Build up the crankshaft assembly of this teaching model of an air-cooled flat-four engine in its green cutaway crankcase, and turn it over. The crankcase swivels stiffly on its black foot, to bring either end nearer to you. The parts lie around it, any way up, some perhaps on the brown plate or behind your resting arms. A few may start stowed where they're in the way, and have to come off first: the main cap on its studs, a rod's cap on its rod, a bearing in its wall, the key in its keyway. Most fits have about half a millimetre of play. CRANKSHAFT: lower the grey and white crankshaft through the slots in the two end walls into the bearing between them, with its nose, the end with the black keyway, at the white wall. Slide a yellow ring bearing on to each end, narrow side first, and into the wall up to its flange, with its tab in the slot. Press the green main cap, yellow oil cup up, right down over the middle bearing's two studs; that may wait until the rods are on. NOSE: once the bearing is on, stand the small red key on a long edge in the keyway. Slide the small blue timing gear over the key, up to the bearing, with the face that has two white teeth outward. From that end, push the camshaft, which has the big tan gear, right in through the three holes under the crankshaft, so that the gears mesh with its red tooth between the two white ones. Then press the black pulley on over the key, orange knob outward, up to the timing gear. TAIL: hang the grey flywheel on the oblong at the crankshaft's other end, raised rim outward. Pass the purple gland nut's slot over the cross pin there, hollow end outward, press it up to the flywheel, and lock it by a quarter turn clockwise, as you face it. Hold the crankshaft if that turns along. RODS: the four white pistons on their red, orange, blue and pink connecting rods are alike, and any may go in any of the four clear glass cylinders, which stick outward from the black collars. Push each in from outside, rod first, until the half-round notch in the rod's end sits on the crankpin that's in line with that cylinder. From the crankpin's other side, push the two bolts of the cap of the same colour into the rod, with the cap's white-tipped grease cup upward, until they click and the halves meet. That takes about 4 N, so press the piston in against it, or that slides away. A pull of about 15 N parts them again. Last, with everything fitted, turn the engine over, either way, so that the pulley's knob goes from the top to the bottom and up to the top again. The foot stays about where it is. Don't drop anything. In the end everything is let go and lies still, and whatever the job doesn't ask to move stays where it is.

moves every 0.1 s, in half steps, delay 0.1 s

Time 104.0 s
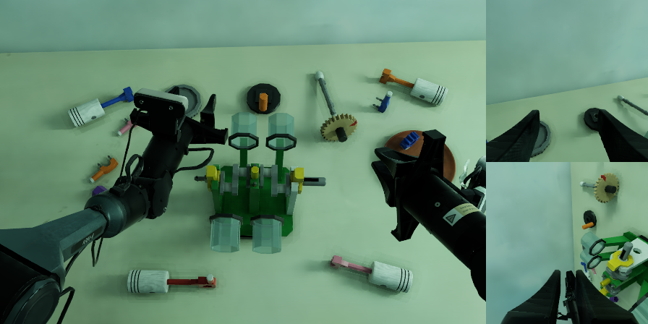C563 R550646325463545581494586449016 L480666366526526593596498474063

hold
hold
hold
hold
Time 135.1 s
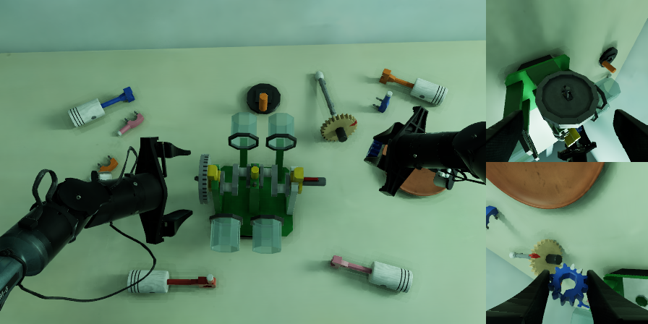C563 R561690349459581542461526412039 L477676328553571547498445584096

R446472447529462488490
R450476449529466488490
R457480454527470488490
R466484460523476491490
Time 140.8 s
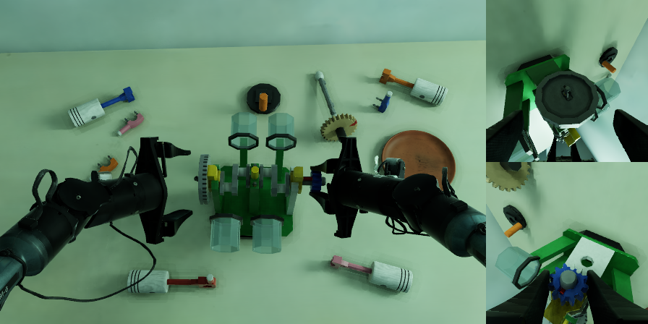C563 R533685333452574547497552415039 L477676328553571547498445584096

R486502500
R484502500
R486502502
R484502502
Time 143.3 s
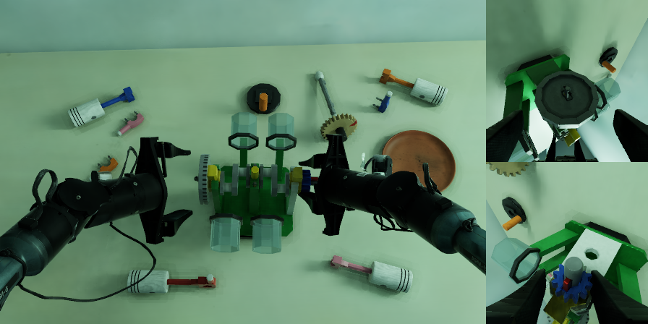C563 R528684334452574547498553415047 L477676328553571547498445584096

R542454468502498498500
R542462484510488488483
R536476501518478481483
R532486514523472475492
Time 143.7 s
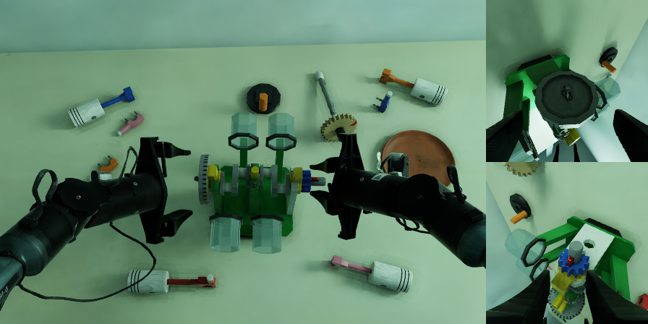C563 R533677330452574547504556417035 L477676328553571547498445584096

R529484522529470474500
R528482526530468473500
R528484526530468471500
R526486529528468472500
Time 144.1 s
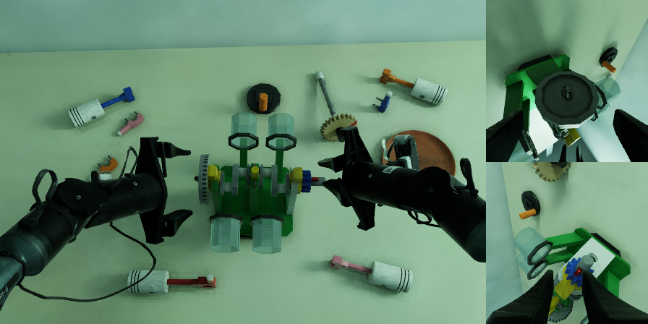C563 R537675333454573550525565428031 L477676328553571547498445584096

R526492529526468472500
R529500530524466470500
R529506532522466469500
R529510534520466469500
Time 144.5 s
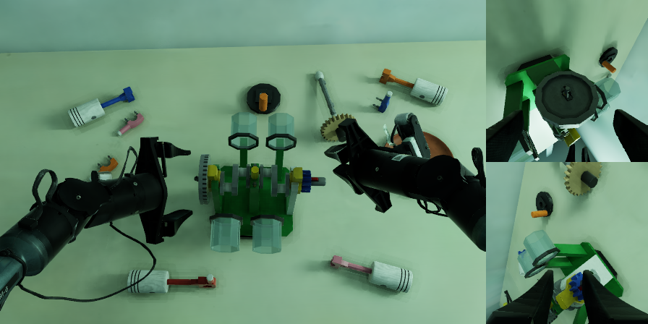C563 R540673338455573552547569445031 L477676328553571547498445584096

R529514536520466469500
R532522538519466467500
R534526538517466467500
R534532540515464467500
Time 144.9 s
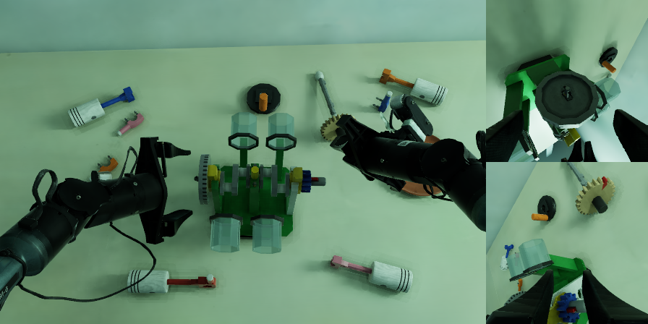C563 R544675344457574551567565463031 L477676328553571547498445584096

R534536542515464467500
R536544541514462468500
R536548541514462468500
R536550541512464470500
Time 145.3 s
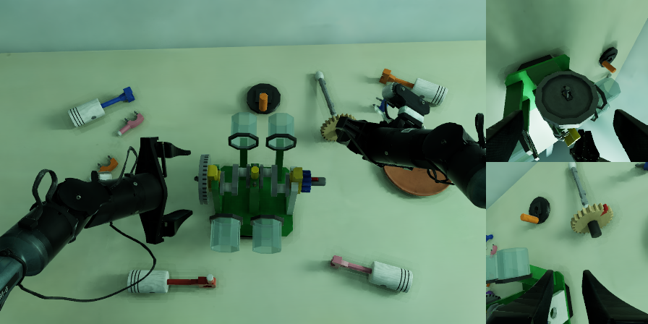C563 R549681351459577549583554484031 L477676328553571547498445584096

R533548536510466474500
R528540528507472479500
R517534522506480485500
R509530519503488492500
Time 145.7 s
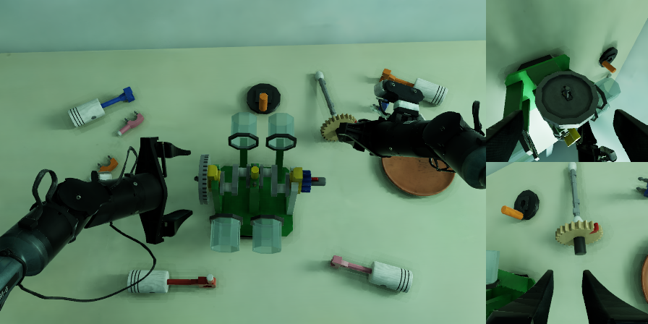C563 R553689357461580546590543502031 L477676328553571547498445584096

R506528515503492493500
R506522515503496495500
R506518515503498495500
R506514515504498497500
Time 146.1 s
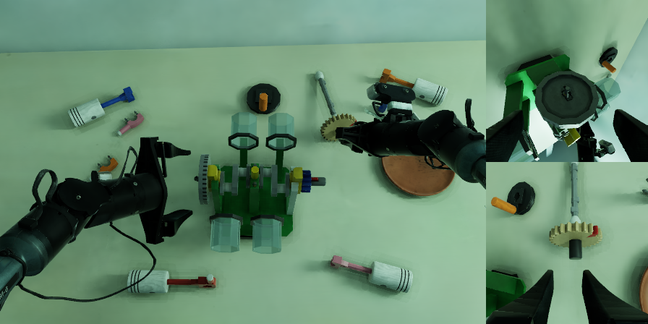C563 R553693359461581544591540507031 L477676328553571547498445584096

R506514515504498497500
R506514513
R508510513504500497500
R507506509
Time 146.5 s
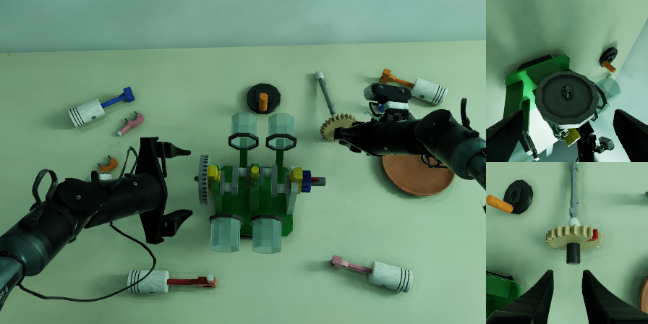C563 R553696360461581543592539510031 L477676328553571547498445584096

R507502507
R507500507
R507502505
R507502505
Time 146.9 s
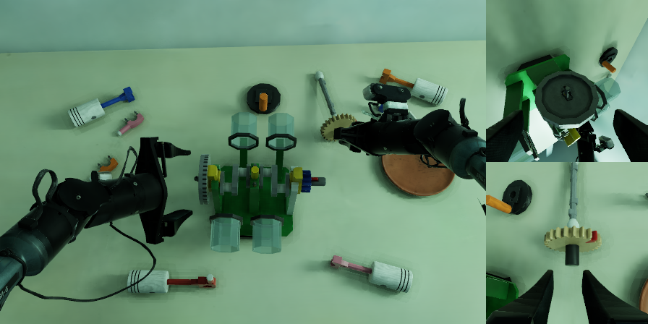C563 R553696361461581544592538510031 L477676328553571547498445584096

R507500505
R506500501
R504502501
hold
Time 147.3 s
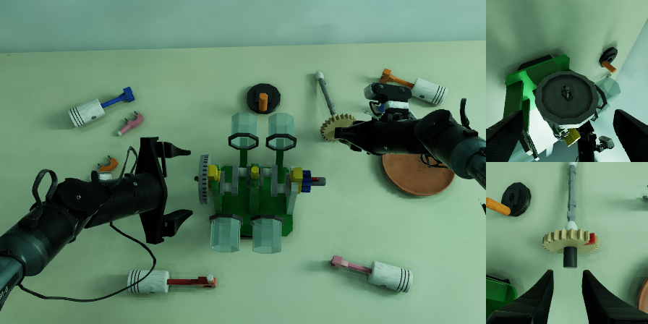C563 R553696361462581545592538510031 L477676328553571547498445584096

hold
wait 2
R495514505
R491524509500502498500
R488528514
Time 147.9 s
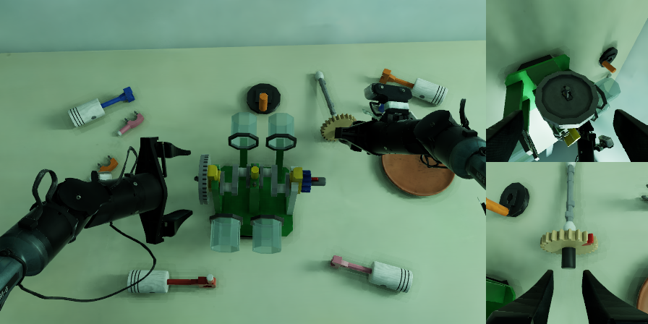C563 R554698362462581545592538509031 L477676328553571547498445584096

R486524514
R482516513
R484512512
R485510510
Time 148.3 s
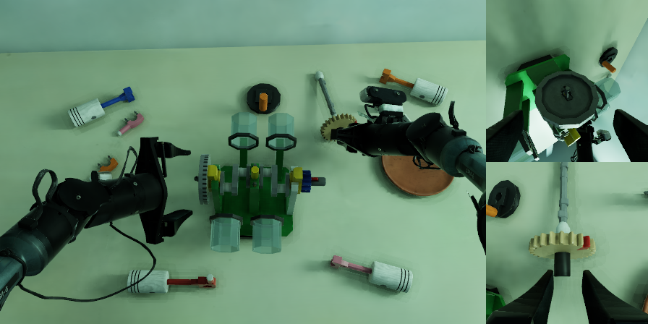C563 R553702364463582545592537508031 L477676328553571547498445584096

R489508506
R487508506
R485508508
R487508508
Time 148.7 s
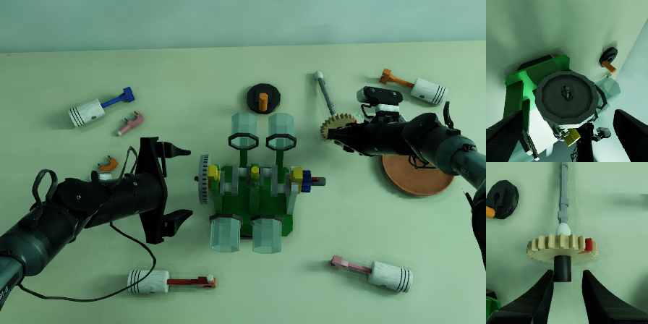C563 R552704365464582545593537508031 L477676328553571547498445584096

R489504506
R490500503
R492498501
R492496501
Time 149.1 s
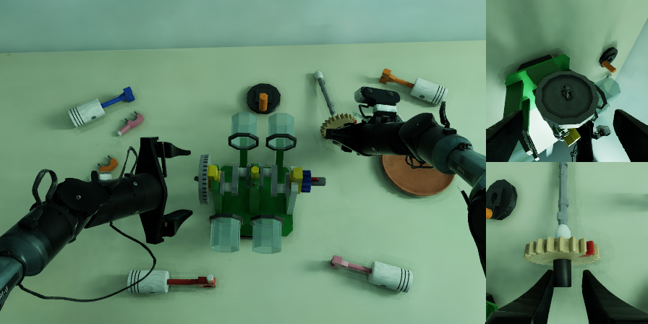C563 R552705366464582545593537508031 L477676328553571547498445584096

R492496501502498500483
R494496501502498500484
R496498501502498500493
hold
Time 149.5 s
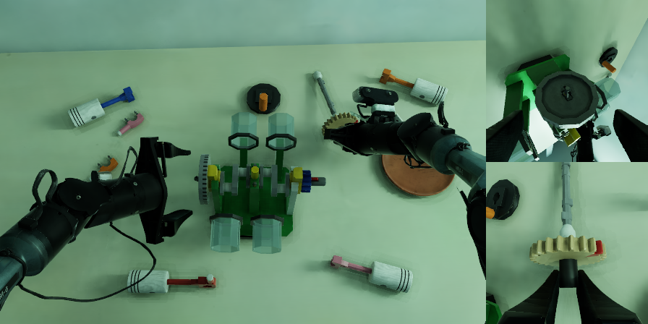C563 R551705366463581545592537509019 L477676328553571547498445584096

hold
hold
R500500500500500500482
hold
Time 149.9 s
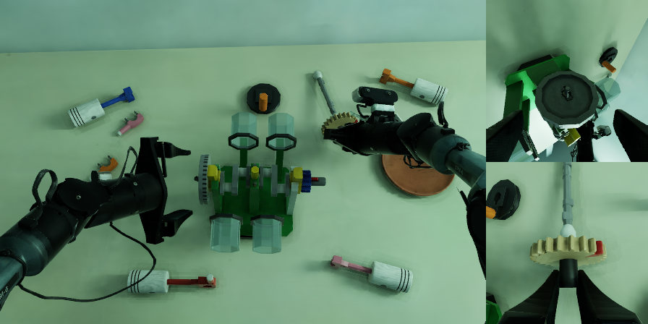C563 R551705366463581545592537509018 L477676328553571547498445584096

hold
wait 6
R506476499502500498490
R512452500501500496490
R540444498508500485490
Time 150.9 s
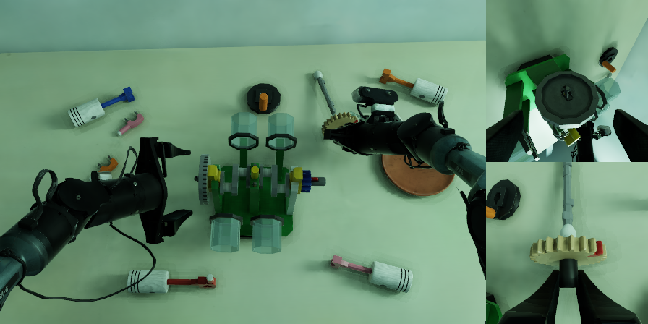C563 R551704366464581545593536509018 L477676328553571547498445584096

R563446499513498476490
R567460500514498474490
R581470500516500471490
R587472500517500467490
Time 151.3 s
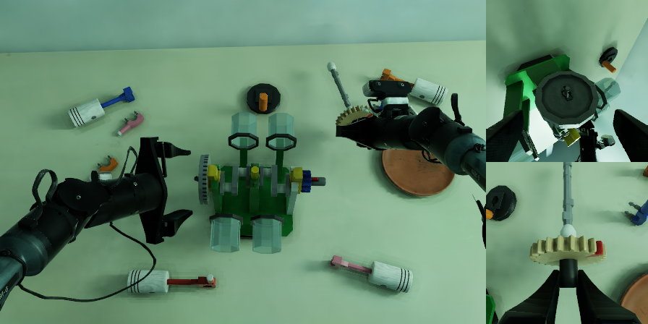C563 R558697365472583549596525513018 L477676328553571547498445584096

R577474501516500471490
R579468501518498469490
R585466498519496467490
R570468498518498471490
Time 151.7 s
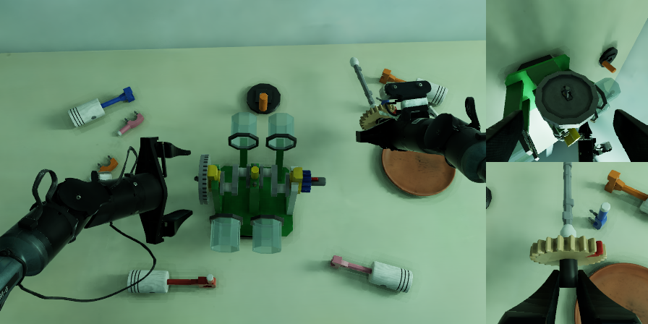C563 R570695365484582555598508516018 L477676328553571547498445584096

R574464497520496469490
R578458497521494467490
R563464499518496473490
R562460497520494471490
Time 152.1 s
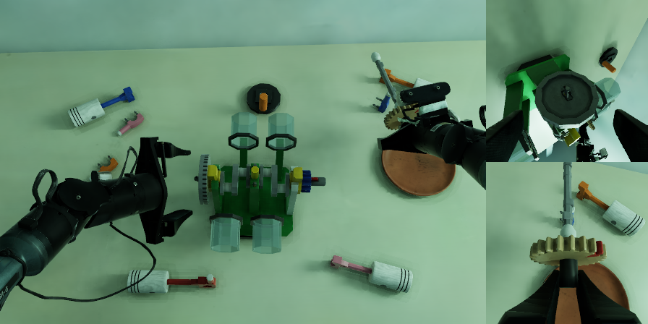C563 R582691363496579561598490520018 L477676328553571547498445584096

R566456495523492466490
R572450492525488462490
R570446492527486460490
R559448491527482460490
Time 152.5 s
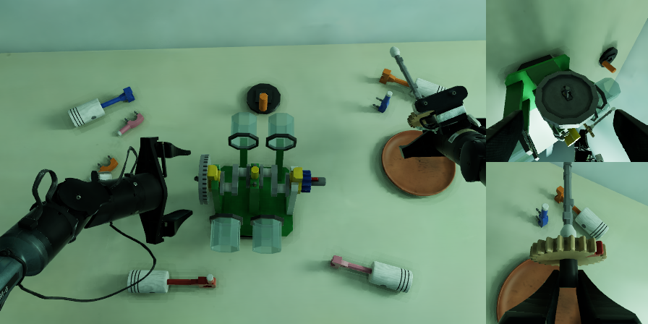C563 R592686362505572569592470524018 L477676328553571547498445584096

R553450492526480458490
R543454492524478456490
R537456493522478458490
R527462492521474463490
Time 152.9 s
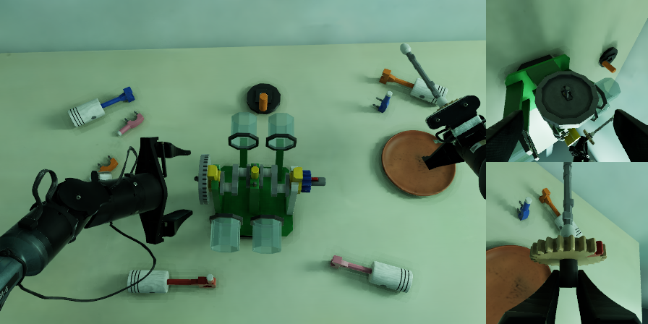C563 R600681360511562577580448531018 L477676328553571547498445584096

R519468493519470463490
R507478493517466467490
R499484492516464469490
R489494492514460474490
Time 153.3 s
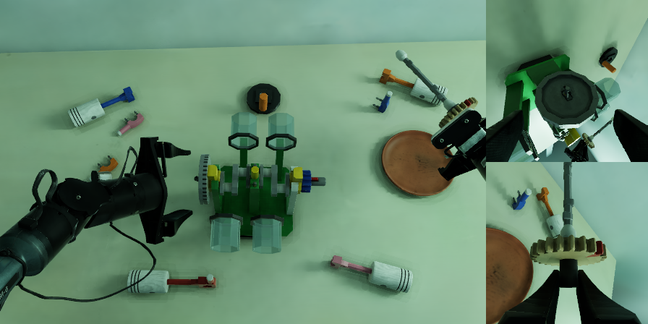C563 R603678358508554584561431538018 L477676328553571547498445584096

R480502489511458476490
R472516486507456481490
R467530481504454485490
R462542475501452490490
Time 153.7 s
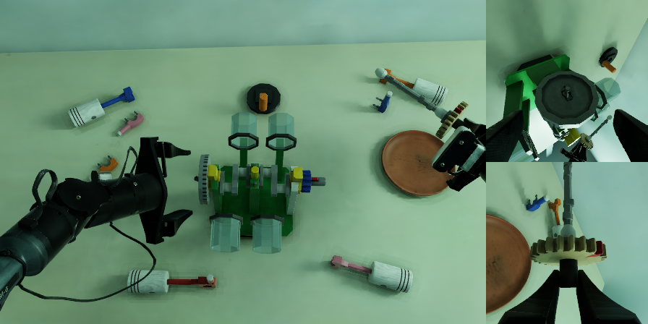C563 R600679356495549587540421547018 L477676328553571547498445584096

R458548472497452494490
R452550462496452499490
R449552457494452503490
R446550447493452507490
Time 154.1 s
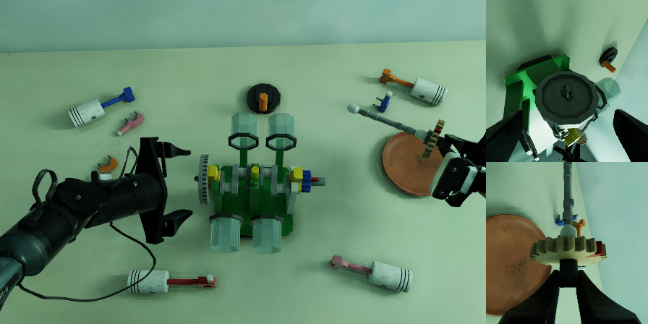C563 R594687352474551582522420556018 L477676328553571547498445584096

R443550440491452509490
R459532455493466509490
R461526453494470511490
R463524453494472511490
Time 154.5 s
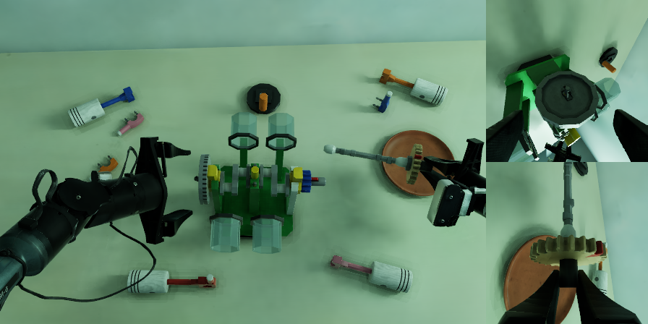C563 R586694344454553572509423563018 L477676328553571547498445584096

R461524451494474513490
R470518462494482511490
R472514472495486509490
R473512478497490508490
